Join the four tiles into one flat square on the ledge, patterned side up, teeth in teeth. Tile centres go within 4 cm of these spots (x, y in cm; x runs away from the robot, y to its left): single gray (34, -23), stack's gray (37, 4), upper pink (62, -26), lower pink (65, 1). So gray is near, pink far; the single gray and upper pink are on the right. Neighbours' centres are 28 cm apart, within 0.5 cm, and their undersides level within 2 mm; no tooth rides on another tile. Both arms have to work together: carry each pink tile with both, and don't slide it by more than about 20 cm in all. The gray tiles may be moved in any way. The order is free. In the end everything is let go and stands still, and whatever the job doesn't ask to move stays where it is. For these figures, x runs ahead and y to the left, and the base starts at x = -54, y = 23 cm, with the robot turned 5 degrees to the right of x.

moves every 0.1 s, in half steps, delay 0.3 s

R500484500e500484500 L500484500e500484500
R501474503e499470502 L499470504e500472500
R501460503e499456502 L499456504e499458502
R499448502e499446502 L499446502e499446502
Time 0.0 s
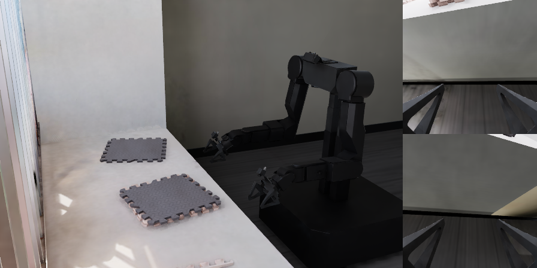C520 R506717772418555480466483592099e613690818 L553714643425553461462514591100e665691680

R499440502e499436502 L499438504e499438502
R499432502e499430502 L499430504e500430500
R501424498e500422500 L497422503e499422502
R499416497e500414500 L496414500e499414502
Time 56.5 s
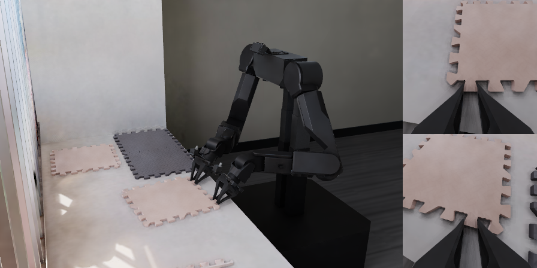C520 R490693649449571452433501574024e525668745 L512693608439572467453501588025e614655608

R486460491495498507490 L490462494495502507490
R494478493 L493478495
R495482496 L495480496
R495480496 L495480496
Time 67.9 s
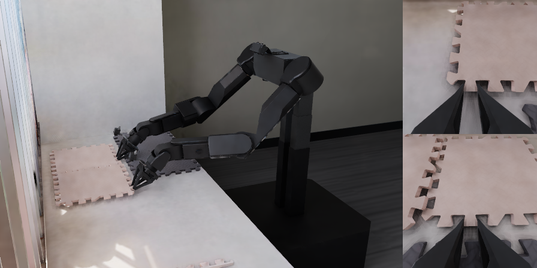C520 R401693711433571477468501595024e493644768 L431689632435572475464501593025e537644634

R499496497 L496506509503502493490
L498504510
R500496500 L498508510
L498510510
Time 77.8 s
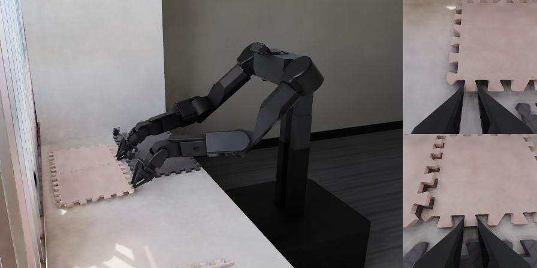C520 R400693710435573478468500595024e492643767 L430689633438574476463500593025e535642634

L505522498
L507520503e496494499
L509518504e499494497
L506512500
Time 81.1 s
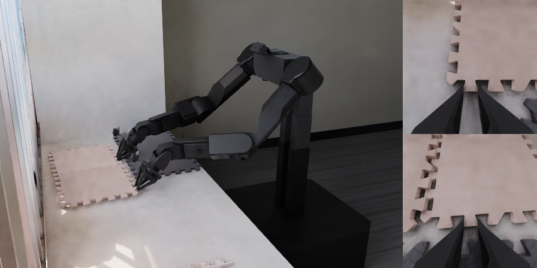C520 R401693710436573478467500595024e492643767 L434691632438574473462502593025e537644631

R497496501 L491484512
L491484512
L492486510
L493486508
L494488504
L496492500
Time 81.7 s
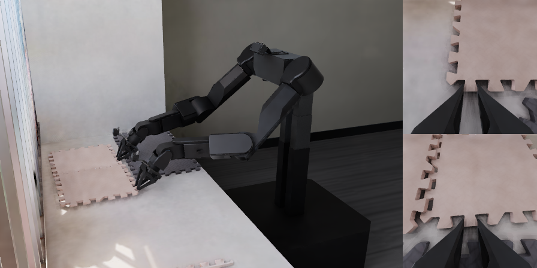C520 R401693710436573478468500595024e492643767 L434691632438574474463501593025e537644631

L496494500
L497496501
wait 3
R500500500 L502494505500498500490
R500500500503500499490 L505488508501496498490
L506484517
L503482520503500499490
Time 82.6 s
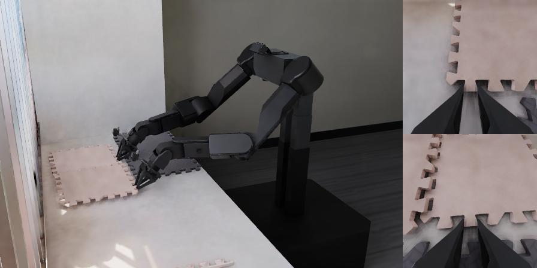C520 R401693710436573478468500595024e492643767 L434690632438574474463502593025e537644631

L502500516503500497490
L500514511501500496490
L500514506502500494490
L502510501503500493490
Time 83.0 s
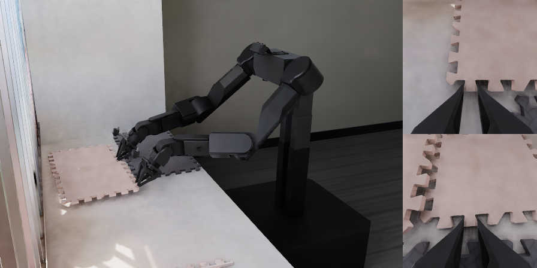C520 R401693710436574478468500595024e492643767 L435688634439575473461501592025e537644631

L499504497
L497504497
L497506497
L497506497
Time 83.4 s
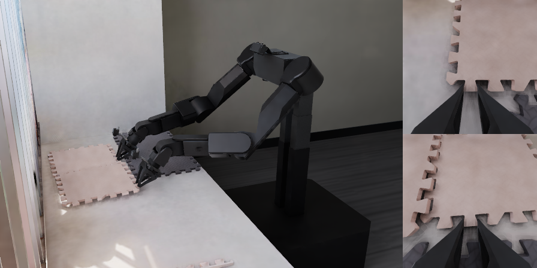C520 R400693710436574479468499595024e491643766 L435689635441576474461501592025e537643633

L497506497
L497506497
L498506495
L495504496
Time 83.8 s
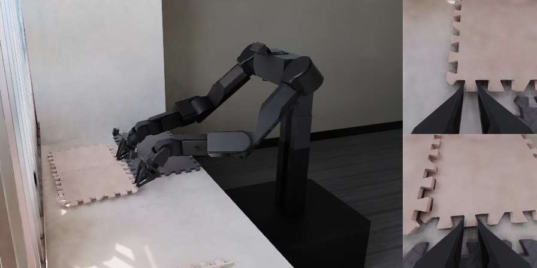C520 R400693710436574479468499595024e491643766 L433689635441576474462502592025e536643633

L495504496
L493502497
L501504498
L506506502
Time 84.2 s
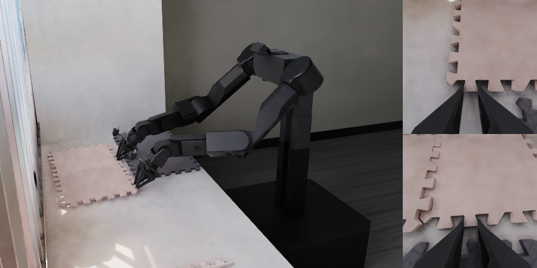C520 R400693710436574479468499595024e491643766 L433690634441577474462502592025e535642633

L507506503
L509506504
L513508505
L514510503
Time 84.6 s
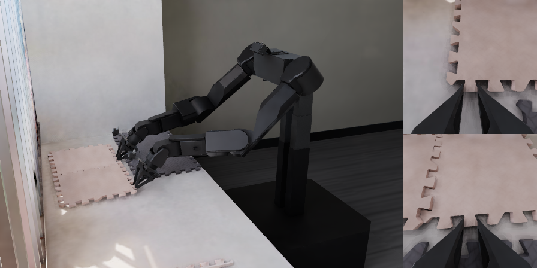C520 R400693710436574479468499595024e491643766 L432690634441577474462502592025e534641634

L506510500
L501510496500500500490
L499512491
L499512491
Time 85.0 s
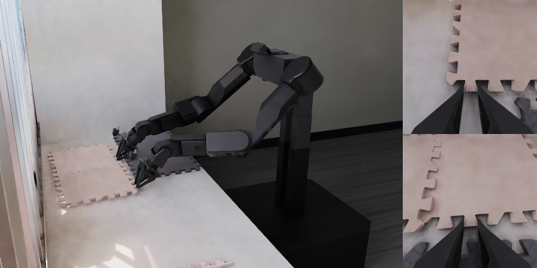C520 R400693710436574479468499595024e491643766 L433691635441577474461501592025e535642634

L500510494
L503508499
L503506499
L503506499
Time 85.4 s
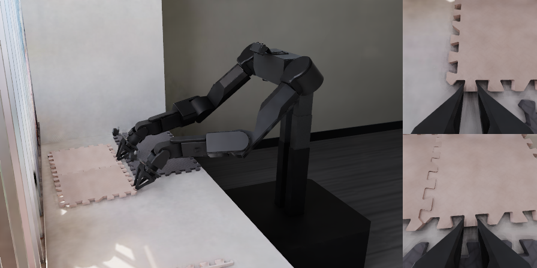C520 R400693710436574479468499595024e491643766 L432692634440576474462502593025e535642634

L503506499
L503504497
L503502497
hold
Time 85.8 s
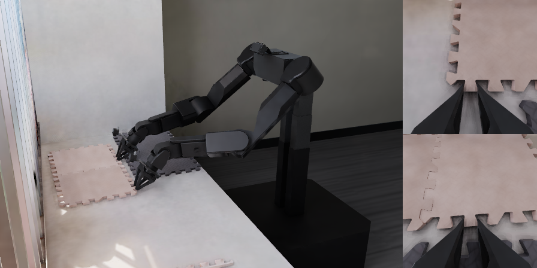C520 R400693710436574479468499595024e491643766 L432692634441576474462502592025e535642634

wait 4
R500498500500500500519 L501500496498498499518
R500496500500500500519 L501498498498498499518
R500484500500500500517 L500486500498500499517
R501472498 L496472505
R510448508 L506452513
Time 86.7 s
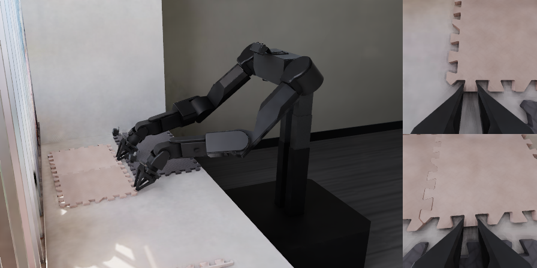C520 R400693710436574480468498595039e491643766 L433693633442577473460502592039e534642634

R517426517496498505500 L513436522497502507500
R543428549495496509500 L539436545496504511500
R569444578497498507500 L569456567497504507500
R587468587495498507500 L582480589499508508500
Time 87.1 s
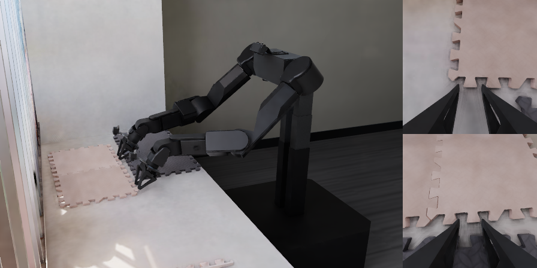C520 R404687709438576479467499594041e493644771 L434687636443578474460502592042e536643633

R586472578495498509500 L579482590498510510500
R585470573493498508500 L578482586501508509500
R585468575495496509500 L580484582501506509500
R585472580495498507500e584508594 L582488583499506508500
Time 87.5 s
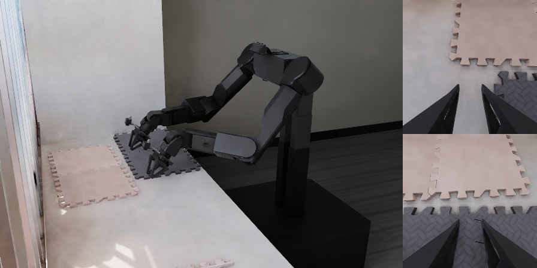C520 R417684723438575479467499594041e501648787 L447683646443577472459503591042e543649632

R587474580495498507500e587502591 L583490585500506506500
R587474576495498507500 L584492583500506506500e541538527
R585472580497498507500 L582490583501506509500e541538533
R583470581495498507500 L586496589504506506500
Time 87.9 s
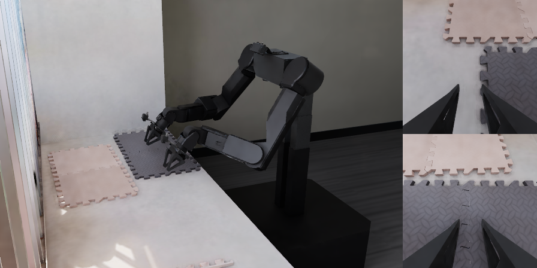C520 R434684738437574478466499594041e516651805 L463682661440575472460502592042e551657634

R585472580496498505500 L582490598504508506500
R587480580498498506500 L579492597506508507500
R587484576497498507500e598450574 L584502594504506506500e565548572
R564496557e578464549 L566514573503504503500e570546568
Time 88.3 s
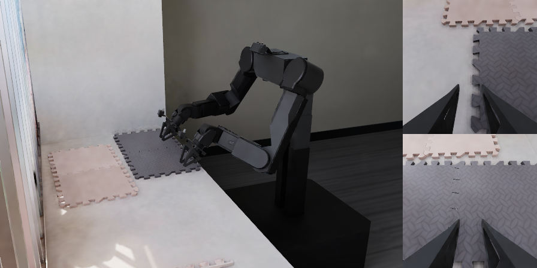C520 R451684753436573476466501594041e533648821 L479683674438573470461504592042e559664640

R542504535 L549528555511502498500
R510496512 L515512516
R499494508 L500506504
R497492503 L499502502e515506510
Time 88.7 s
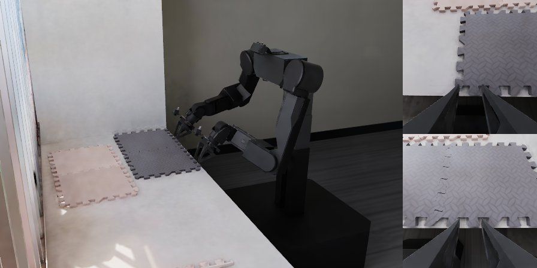C520 R467687767435572476466501594041e550641833 L495687691436572474465502594042e568671650

R499492504 Le515504510
R496492505 L506498502
R498492506 L500490504
R496490505 L499490504
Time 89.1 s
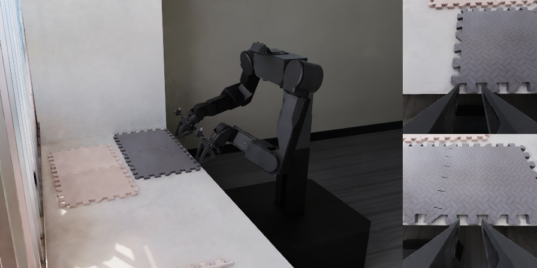C520 R467687767434571475465501594041e551641834 L495689691436572475465501594042e571672652

R499492504 L499490504
R499492504 L499494502
R499494502 L502496501
R499494502 L502496501
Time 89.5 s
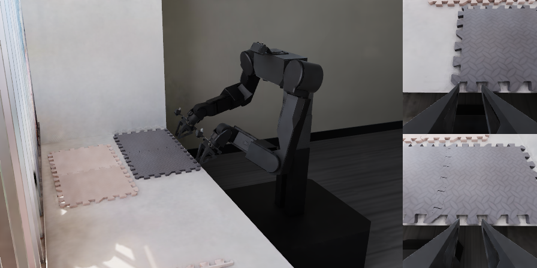C520 R467687768434571475465501594041e551641834 L495688691435572475465501594042e572673653

R500494500 L502496501
R499496502 L500496500
hold
hold
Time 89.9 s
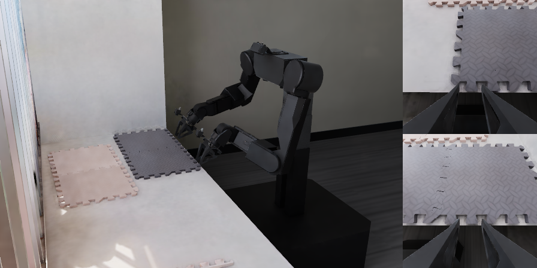C520 R467687768434571475466501594041e552641834 L495688691435572475465501593042e572673653

hold
R496504499 L499502504
R492510499500498500500 L498506506497500501500
R494510498 L500508504
R495514502 L504516501
R496516499 L503520499
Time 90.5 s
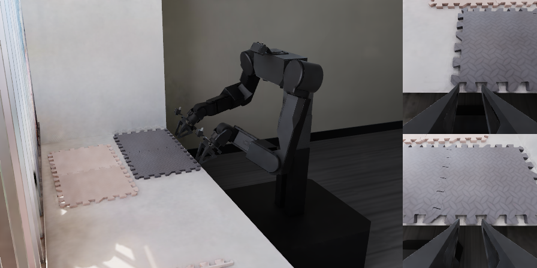C520 R466687768434570474464501593041e552640834 L494687692434570475464500593042e572673653

R499520497 L503526499
R500520496 L503526497
R498518495 L503522497
R498516493 L505520498
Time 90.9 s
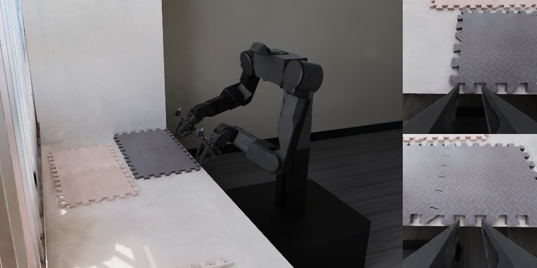C520 R466689769434570475465500594041e551640834 L494689692433570474464500593042e572673654

R498512493 L505518498
R497506490 L505514498
R497504490 L503512497
R497504490 L503510497
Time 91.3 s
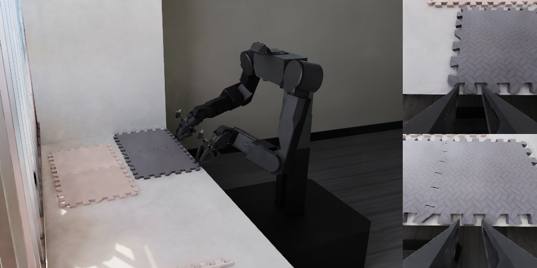C520 R466691770434571475465500594041e551641834 L494691692433570474464500593042e573673654

R497504490 L503510497
R496500494 L503510497
R497498497 L503508497
L503504499
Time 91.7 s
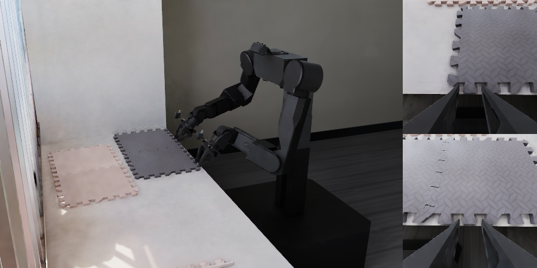C520 R466692769434571475465500594041e551641834 L494691692433570474464500593042e573673654

hold
hold
hold
hold
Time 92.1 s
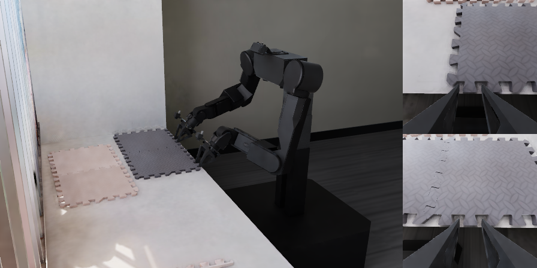C520 R466692768434571475465500594041e551642833 L494692692434571474464501593042e573673654

L501502496
R502500501 L501506496
L502504494
L504504495
L503502497
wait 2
